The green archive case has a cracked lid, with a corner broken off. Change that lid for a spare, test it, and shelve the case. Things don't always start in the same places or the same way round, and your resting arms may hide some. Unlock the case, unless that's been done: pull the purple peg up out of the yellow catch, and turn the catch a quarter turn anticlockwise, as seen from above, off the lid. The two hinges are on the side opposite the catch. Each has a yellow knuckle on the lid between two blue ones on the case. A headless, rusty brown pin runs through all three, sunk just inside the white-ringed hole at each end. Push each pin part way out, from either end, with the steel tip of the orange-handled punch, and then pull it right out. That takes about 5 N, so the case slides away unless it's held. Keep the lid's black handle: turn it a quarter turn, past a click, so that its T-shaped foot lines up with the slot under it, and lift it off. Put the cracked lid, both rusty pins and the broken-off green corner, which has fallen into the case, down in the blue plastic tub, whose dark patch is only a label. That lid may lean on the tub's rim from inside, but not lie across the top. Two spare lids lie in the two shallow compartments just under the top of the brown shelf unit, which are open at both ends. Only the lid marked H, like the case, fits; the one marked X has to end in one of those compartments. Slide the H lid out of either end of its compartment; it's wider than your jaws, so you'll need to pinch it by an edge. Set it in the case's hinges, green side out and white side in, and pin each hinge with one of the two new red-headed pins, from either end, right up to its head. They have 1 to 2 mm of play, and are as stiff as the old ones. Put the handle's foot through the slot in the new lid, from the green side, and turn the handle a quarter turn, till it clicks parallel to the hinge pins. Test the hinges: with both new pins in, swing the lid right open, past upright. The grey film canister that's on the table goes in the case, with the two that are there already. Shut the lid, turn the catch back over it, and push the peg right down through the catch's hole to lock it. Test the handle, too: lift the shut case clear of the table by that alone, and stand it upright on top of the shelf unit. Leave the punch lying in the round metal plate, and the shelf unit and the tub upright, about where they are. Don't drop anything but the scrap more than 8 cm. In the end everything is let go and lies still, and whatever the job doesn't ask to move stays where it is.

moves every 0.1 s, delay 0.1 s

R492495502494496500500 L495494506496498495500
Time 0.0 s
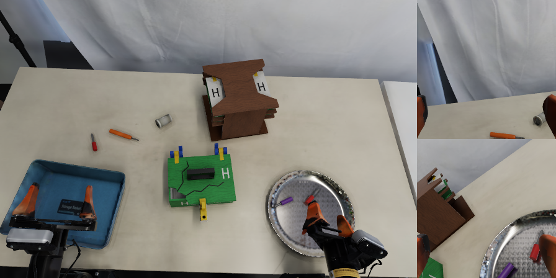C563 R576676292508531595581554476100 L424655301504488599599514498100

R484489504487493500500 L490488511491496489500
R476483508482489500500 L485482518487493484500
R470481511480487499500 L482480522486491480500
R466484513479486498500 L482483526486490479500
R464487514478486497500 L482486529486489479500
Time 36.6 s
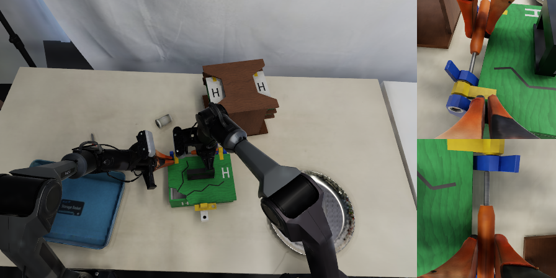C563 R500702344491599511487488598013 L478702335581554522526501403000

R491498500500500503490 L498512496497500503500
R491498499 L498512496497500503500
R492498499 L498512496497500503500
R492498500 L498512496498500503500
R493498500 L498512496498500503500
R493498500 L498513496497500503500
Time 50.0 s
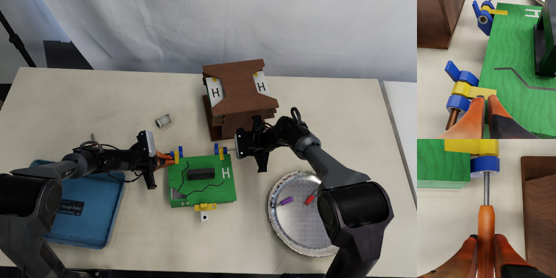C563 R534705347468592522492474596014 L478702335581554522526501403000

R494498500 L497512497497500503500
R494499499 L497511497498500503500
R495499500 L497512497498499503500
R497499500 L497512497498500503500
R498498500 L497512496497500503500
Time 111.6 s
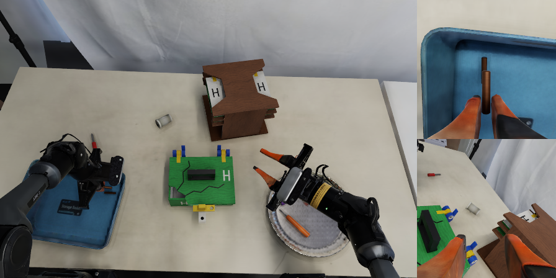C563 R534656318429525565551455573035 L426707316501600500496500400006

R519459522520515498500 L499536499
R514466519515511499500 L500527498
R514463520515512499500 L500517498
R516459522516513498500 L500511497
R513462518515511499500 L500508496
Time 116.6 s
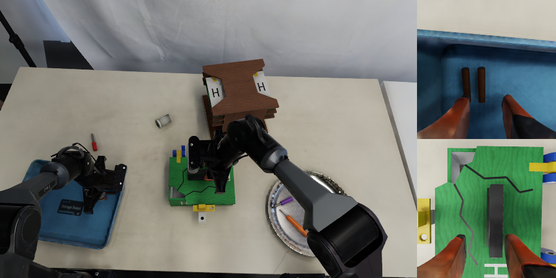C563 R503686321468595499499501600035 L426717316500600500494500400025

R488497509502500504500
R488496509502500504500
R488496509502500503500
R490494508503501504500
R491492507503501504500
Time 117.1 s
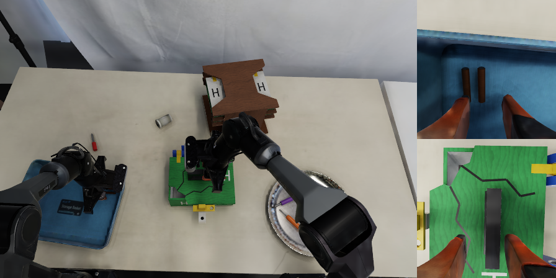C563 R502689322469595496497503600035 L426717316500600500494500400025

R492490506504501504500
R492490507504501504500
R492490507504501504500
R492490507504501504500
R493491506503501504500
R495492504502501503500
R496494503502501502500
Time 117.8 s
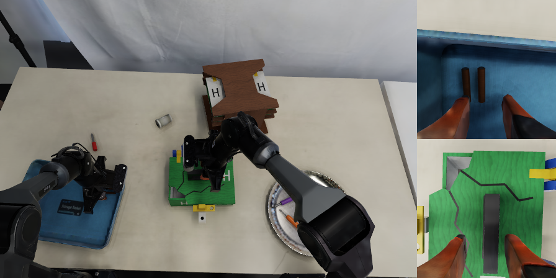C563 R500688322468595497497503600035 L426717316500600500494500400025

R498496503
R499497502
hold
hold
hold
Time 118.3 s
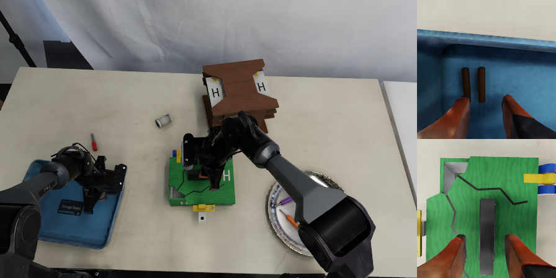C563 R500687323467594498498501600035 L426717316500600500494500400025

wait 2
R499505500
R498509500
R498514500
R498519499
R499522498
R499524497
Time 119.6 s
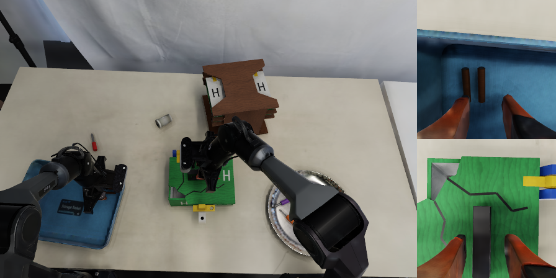C563 R498694324466594501499499600035 L426717316500600500494500400025

R502509496498500499494
R503509496
R503507497
R502507497
R502505498
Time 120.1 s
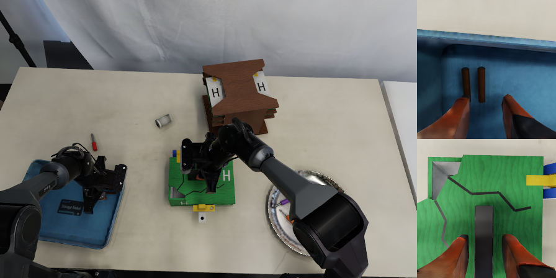C563 R498695324466594500499500600030 L426717316500600500494500400025

R501503499499500500489
R500501500500500500489
R500501500500500500494
hold
hold
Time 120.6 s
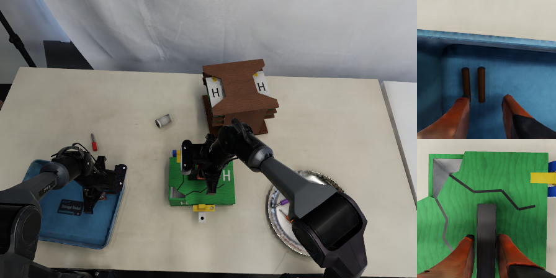C563 R498696323466594499498501600020 L426717316500600500494500400025

hold
R500500500500500500480
R500500500500500500480
R500500500500500500487
R500500500500500500487
R500500500500500500487
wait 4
R500497500
R500494500
R500490500
R500487500
R500481501
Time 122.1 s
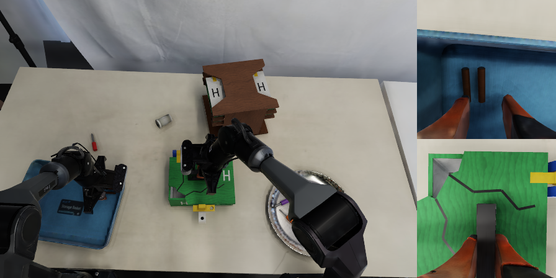C563 R498696323466594499498501600014 L426717316500600500494500400025

R499476502
R500473502
R500472503
R500477503
R500482503
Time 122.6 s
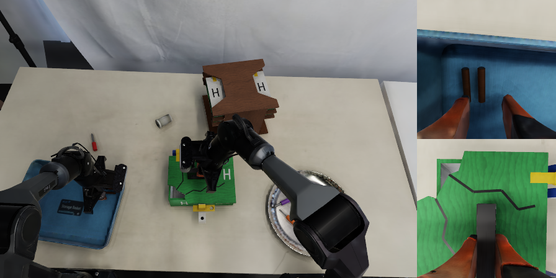C563 R498691323467594497498502600014 L426717316500600500494500400025

R500486503
R500488503
R500488503
R500488503
R500490503
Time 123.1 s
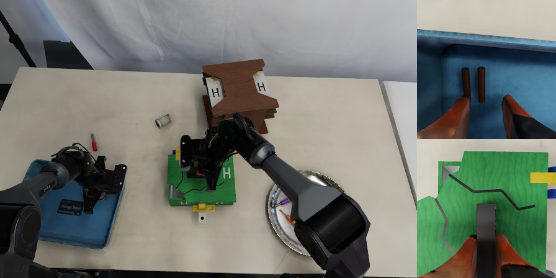C563 R498689323466594498498502600014 L426717316500600500494500400025

R500494502
R501497501
hold
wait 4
L500485499
L500470499
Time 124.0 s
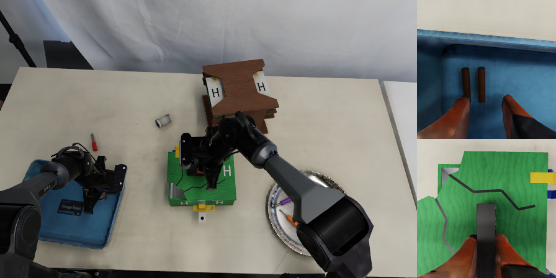C563 R498687324466594499498500600014 L426717316500600500494500400025

L500468500
L502462502501498499500
L504459502502496498500
L504466502502496498500
L510472504503491495500
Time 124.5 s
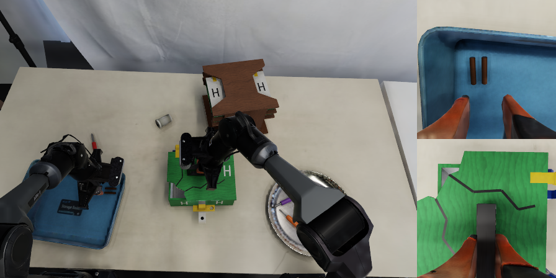C563 R498687324466594499498500600014 L426705316501600501495501400025

L517476507504485492500
L524475511505480489500
L527474514505478487500
L529473514505478486500
L530472513505478485500
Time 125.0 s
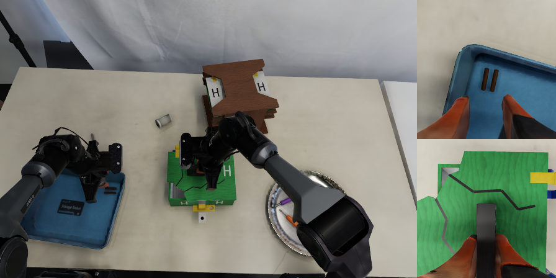C563 R498687324466594499498500600014 L432697320510599506516504401025

L531470512505478485500
L531469512504478484500
L531468512503479483500
L531467511503480482500
L531465510502480482500
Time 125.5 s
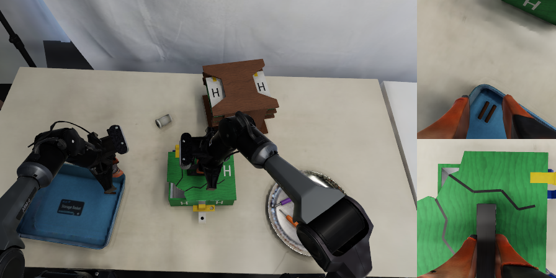C563 R498687324466594499498500600014 L443688324526595516545502411025

L532463509502481481500
L532461509501481480500
L532460508501482480500
L531458506500483479500
L531456505499483479500
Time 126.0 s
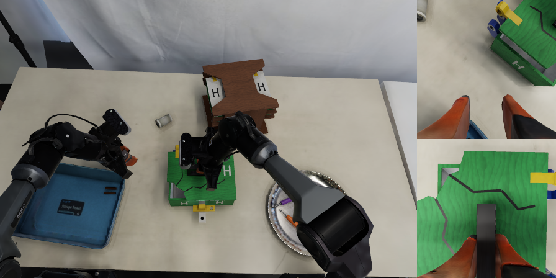C563 R498687324466594499498500600014 L454676328542587525566489426025

L531455503498484478500
L531453502498485478500
R502486501501502506490 L530452501498486477500
R503471502502504511490 L529450500497487477500
R505456503503506517490 L529449497496488476500
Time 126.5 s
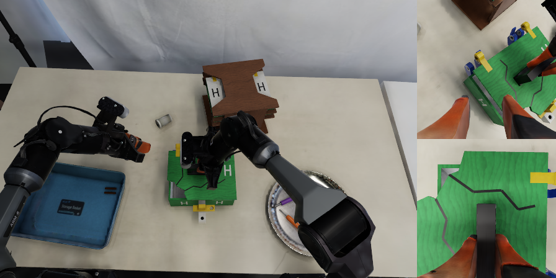C563 R499685324464593501500499600014 L465662330557576532575467443025

R505450501504506519490 L529448495496489476500
R506448500504507520490 L528447493495490475500
R506448499505507520490 L527445492495491475500
R507448499506507521490 L525444490494492475500
R508447499507506521490 L525443488493493475500
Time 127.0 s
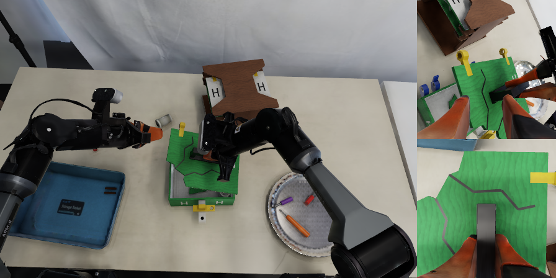C563 R502663325442581512511493599014 L474645329572559537570441459025

R509446499509506520490 L522446486494495477500
R510445498510507520490 L520450485494496478500
R507459498508506516490 L513464488497498485500
R503473499505504511490 L508476491499500491500
R501485501503502507490 L505485493501501496500
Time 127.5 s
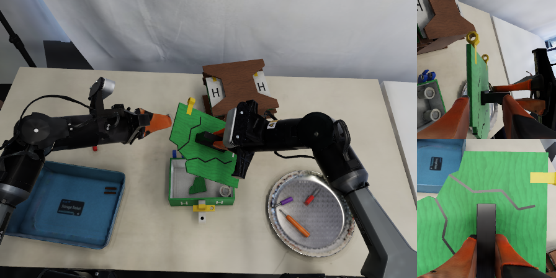C563 R507642323426562526521485597014 L481630326581544538556422472025

R501490502502502505490 L504488494502501497500
R501491502502502505490 L504488494502501498500
R500491501501502505490 L503488494502501498500
R500491501502502505490 L502490496
R500492502501502504490 L502494497
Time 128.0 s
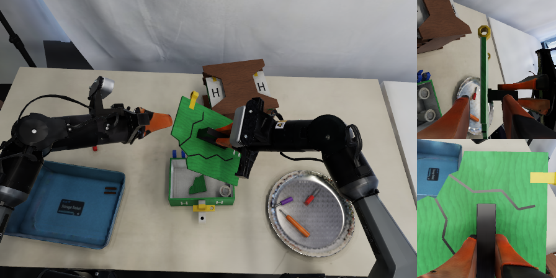C563 R508638323424558529524483596014 L481628325582542538554421472025

R499495502501501503490 L501497498
R499498503
R498498503
R498498502
R498499502
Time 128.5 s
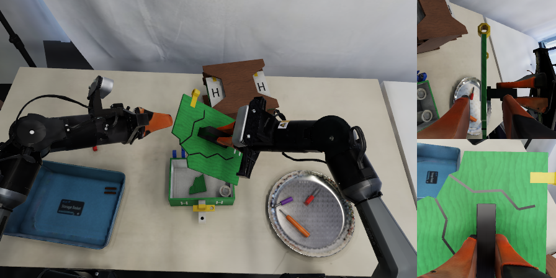C563 R508637322423556530524482595014 L482627325583541538553421471025

R498499502
R499500502
R499501502
hold
hold
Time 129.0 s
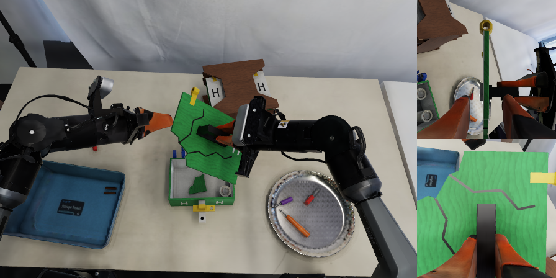C563 R508636323422555531525482595014 L482627325583541538553421471025

hold
hold
L504503501
L509505503
L513508505
L513510509
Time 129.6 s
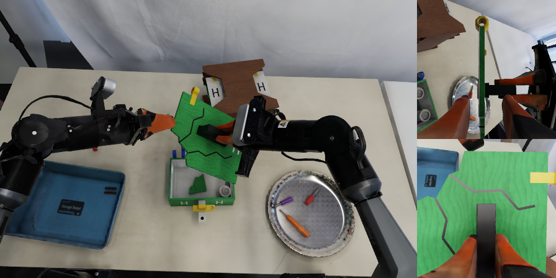C563 R508636323422555531525482595014 L484627324583541537553421469025

L509511510
L508513511
L508514511
L509515510
R500498498 L508515509
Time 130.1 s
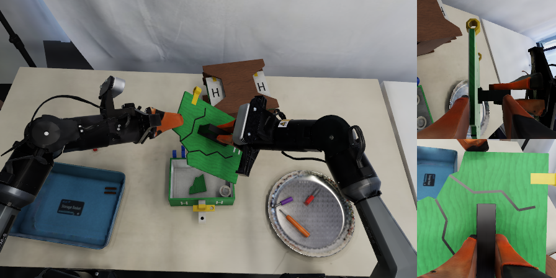C563 R508637324423555531526483595014 L487627325583540539552421468025

R499498497 L509515508
R498497497 L510516507
R497497497 L511516507
R497496496 L510516505497501501500
R497496496 L509516503497501501500
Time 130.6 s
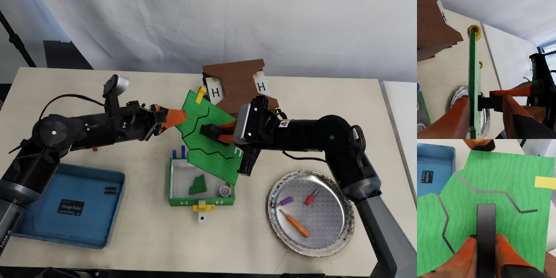C563 R509638324424556532527483595014 L489627328582539541553421469025

R497496497 L508516501496502502500
R497496498 L508516500496503502500
R497496498 L508516499496503502500
R498496499 L508516499496503502500
R499496500 L508515497496503502500
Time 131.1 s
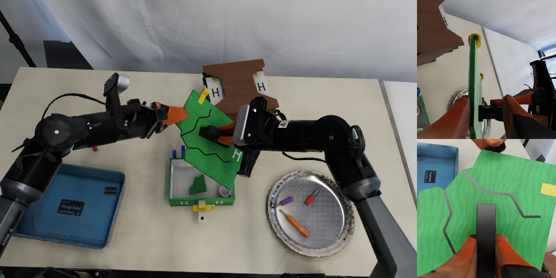C563 R509638323423557530525483595014 L489628330582538543553421469026

R499496502 L507513495496504502485
R499495503 L506512494496504501485
R499495503 L506512493496504502492
R499496503 L507511491496505501500
R499496503 L507510491496505501500
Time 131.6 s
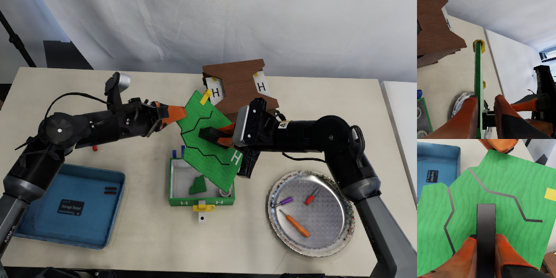C563 R509638323423557529525484596014 L489629331581539544554421470012

R499496503 L507510491497505501500
R499496502 L507510491496505501488
R499496502 L507511491496505501488
R500497503 L508510490496505501500
R500497503 L508510490496505501500
R500497503 L508510490496505501500
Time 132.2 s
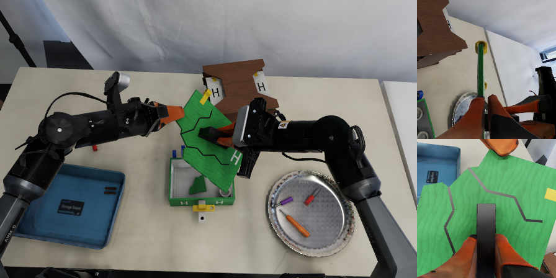C563 R508638323423557530525484595014 L488629331581539544554421470000

R500497503 L508510490496505501500
R500497503 L508510490496505501500
R500497503 L508510490496505501500
R500497503 L508510490496505501500
R500497503 L508510490496505501500
R500497503 L508510490496505501500
R500497503 L508510490496505501500
R500497503 L508510490496505501500
R500497503 L508510490496505501500
R500497502 L508510490496505501500
R500497502 L508510490496505501500
R500497503 L508510490496505501500
R500497503 L508510490496505501500
R500497503 L508510490496505501500
R500497502 L508510490496505501500
R500497503 L508510490496505501500
R500497503 L506507492497504501500
R500497503 L503504495498503501500
R500497502 L500501498498502500500
R500497502 L497498500499502500500
R500498502 L493495501497505502500
R501499502 L489493502494507503500
R502500502 L486492501492509504500
R503503501 L484493501492510505500
R505505501 L486496502495506505540
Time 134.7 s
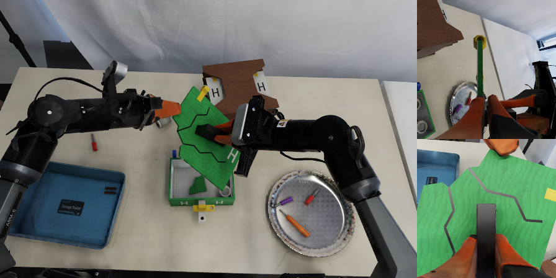C563 R507635323421554531525483595014 L487626332584542533552420470000

R506507502 L488497503498502503540
R505507502 L490498505500498502535
R504507501 L490497508502496502515
R504507501 L490495509503495501500
R504506501 L489494509503495501500
